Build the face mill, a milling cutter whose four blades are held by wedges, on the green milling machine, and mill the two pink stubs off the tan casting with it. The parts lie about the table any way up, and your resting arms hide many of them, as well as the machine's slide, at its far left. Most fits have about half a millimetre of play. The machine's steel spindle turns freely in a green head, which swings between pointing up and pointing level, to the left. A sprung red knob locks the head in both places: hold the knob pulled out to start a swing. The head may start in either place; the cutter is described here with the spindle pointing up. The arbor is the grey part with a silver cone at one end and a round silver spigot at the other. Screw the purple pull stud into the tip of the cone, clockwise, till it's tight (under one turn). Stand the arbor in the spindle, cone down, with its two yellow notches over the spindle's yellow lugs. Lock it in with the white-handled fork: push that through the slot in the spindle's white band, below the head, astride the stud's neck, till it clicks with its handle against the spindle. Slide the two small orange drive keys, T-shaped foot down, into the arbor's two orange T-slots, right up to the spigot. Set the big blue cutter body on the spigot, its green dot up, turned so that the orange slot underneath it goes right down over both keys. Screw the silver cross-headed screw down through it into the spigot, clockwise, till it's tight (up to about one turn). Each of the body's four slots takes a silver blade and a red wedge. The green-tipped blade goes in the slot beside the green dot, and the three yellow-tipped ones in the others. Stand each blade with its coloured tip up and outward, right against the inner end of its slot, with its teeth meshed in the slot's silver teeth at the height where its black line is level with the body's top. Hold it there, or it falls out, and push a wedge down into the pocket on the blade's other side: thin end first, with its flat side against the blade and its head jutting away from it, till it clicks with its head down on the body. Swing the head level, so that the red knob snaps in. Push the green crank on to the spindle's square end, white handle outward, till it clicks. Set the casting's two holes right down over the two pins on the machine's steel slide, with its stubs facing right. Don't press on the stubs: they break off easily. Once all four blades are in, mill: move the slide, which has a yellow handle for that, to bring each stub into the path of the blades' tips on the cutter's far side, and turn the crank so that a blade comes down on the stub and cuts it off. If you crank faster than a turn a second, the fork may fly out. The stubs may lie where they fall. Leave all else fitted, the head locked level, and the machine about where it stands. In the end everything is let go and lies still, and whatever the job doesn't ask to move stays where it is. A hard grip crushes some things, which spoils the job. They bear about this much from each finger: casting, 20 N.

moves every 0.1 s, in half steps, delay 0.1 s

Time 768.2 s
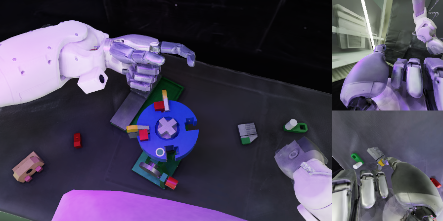C566 R581674286542591502511497401006e612601199 L503604319558460430576558529062e407587280

R505512497501500496497e501486512
R505506503503500495497
R504510499
R504510499501500496497
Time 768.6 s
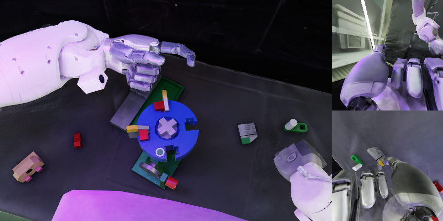C566 R582676286544590503511498401006e613600200 L503604319558460430576558529062e407588280

R502508500
R502508498
R504508499500500498497e500490510
R504506499501500496497e501488512
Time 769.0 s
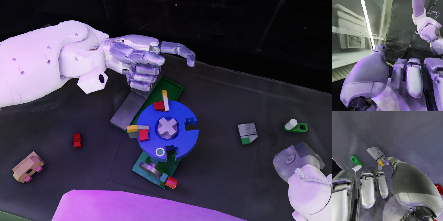C566 R583679285546589503511497401006e612600201 L503604319558460430576558529062e407588280

R503502503
R500506500
R502506500500500498497
R502506500 Le498510498
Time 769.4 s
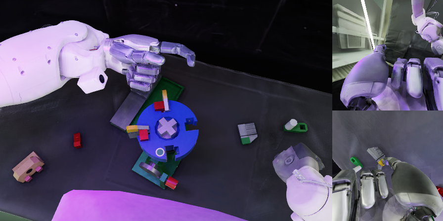C566 R583680285547588503511498401006e613599202 L503604319558460430576558529062e406588280

R502506500502500498497 Le498512498
R504506499501500496497e500490510
R502506500e501488512
R502502502
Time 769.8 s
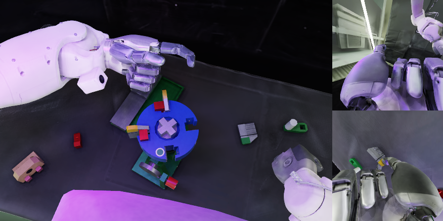C566 R584681285549587503511498401006e612598203 L503605319559460430576559529062e406589280

hold
hold
hold
hold
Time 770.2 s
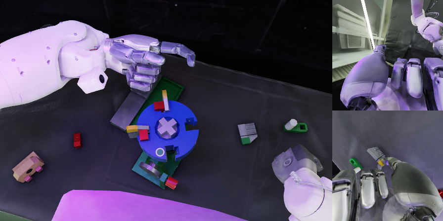C566 R584681285549587503511498401006e612598204 L503604319558460430576558529062e406589280

R500504500502502498497
R500506500503504497497
R500508498503504497497
R500506498503504497497
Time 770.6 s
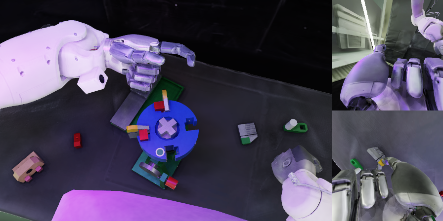C566 R584682285551586504509500400006e612599204 L503604319558460430576558529062e406589280

R498506498
R498508500502504498497
R500508500503504497497
R500504498
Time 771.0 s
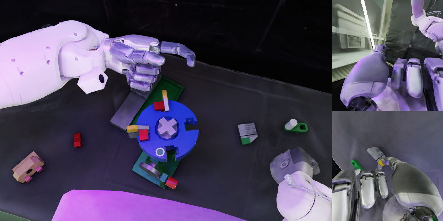C566 R584684285552585504506502400006e612600205 L503604319558460430576558529062e406589280

hold
Re500492508
Re500492508
R499498504
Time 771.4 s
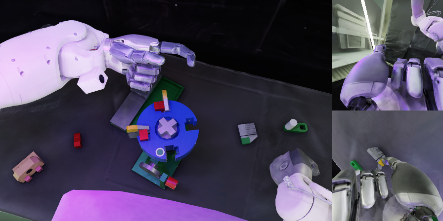C566 R584684284553585505505502400006e612599205 L503604319558460430576558529062e406589280

hold
hold
hold
hold
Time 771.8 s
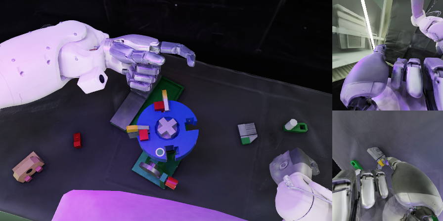C566 R584684284553585505506502400006e612599206 L503604319558460430576558529062e406589280

R500502500
R500506500
R500506500
R500506500
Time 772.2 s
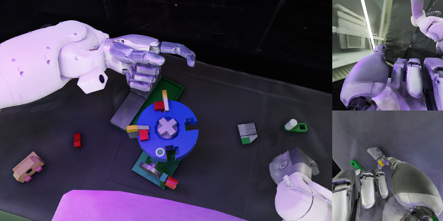C566 R584685285553585505506502400006e612599206 L503604319558460430576558529062e406589280

R500506500
R500506498
R500506500
R500506500
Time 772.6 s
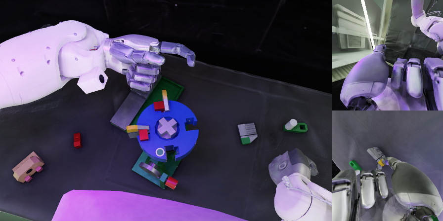C566 R584686285553585505506502400006e612600206 L503604319558460430576558529062e406589280

R500500500
hold
hold
hold
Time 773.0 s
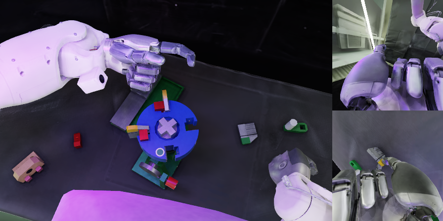C566 R584686285553585505506502400006e612600207 L503604319558460430576558529062e406589280

R500502500500500500522
R500502500500500500522
R500500500500500500513
hold
hold
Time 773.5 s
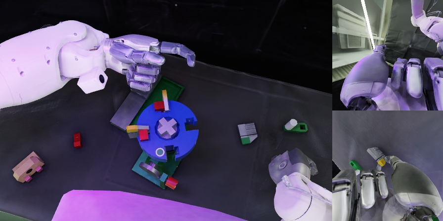C566 R584686285553585505506502400023e612599207 L503604319558460430576558529062e406589280

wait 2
R481470498
R464442496
R468462495499496504500
R475490491496494511500
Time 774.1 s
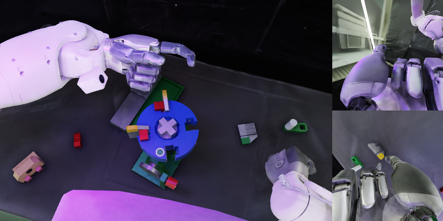C566 R579679284552585505506502400023e612598206 L503604319558460430576558529062e406589280

R477496489495492513500
R475496491494492512500
R480498492496494509500
R480498492496494511514
